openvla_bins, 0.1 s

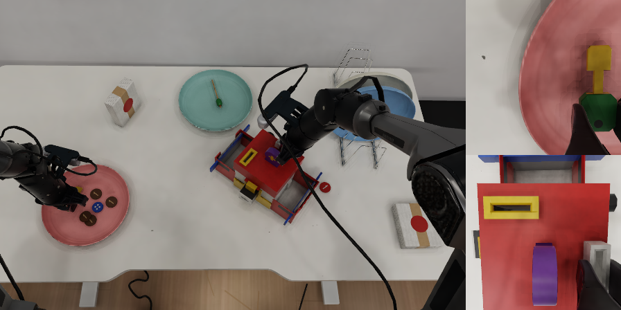R 118 -17 807, -23 30 93, 62 -69 38, 15. L -382 112 848, -2 47 88, 97 23 -10, 28. Camera 854, 2 -44 -90

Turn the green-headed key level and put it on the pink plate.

128 128 128 128 128 128 0 128 128 128 128 128 128 0
